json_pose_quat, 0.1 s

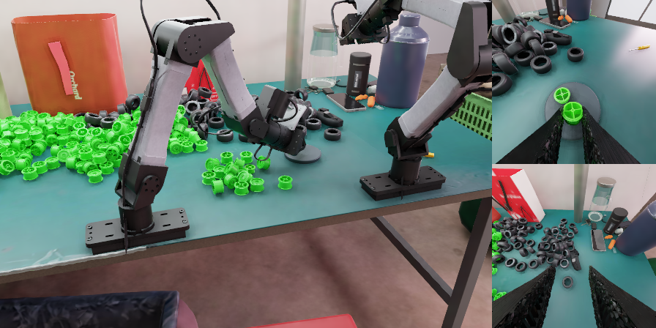R 306 -307 287, 81 0 -58, 0 -100 -1, 49. L 213 -130 44, 44 -73 -53, -85 -53 1, 27. Camera -727 307 547, 84 -26 -48, -30 -96 0
{"right": {"position": [0.306, -0.307, 0.287], "rotation": [0.004, -0.890, 0.003, -0.456], "gripper": 0.049}, "left": {"position": [0.213, -0.130, 0.044], "rotation": [0.241, 0.764, -0.423, 0.424], "gripper": 0.027}}

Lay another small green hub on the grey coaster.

{"right": {"gripper": 0.050}, "left": {"position": [0.212, -0.127, 0.036], "rotation": [0.237, 0.766, -0.427, 0.418], "gripper": 0.016}}
